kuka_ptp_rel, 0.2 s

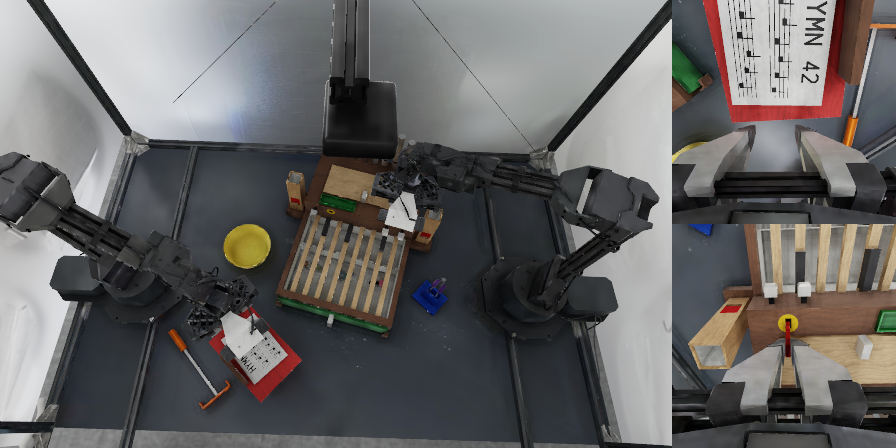R joints -29 3 15 0 72 -103, 167 -148 165, -2 1 -100, 24 97 0, 5. L joints -21 -13 41 2 61 24, -89 227 118, -1 -1 -100, -70 72 0, 39. Camera -283 6 998, 43 0 -90, 4 -100 2

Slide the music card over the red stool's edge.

R: PTP_REL {A1 -0.06, A2 -0.03, A3 0.05, A4 0.00, A5 -0.01, A6 -0.05}
R: GRIP(0.0)
L: PTP_REL {A1 -0.43, A2 1.10, A3 -0.20, A4 0.01, A5 -0.90, A6 -0.46}
L: GRIP(40.3)
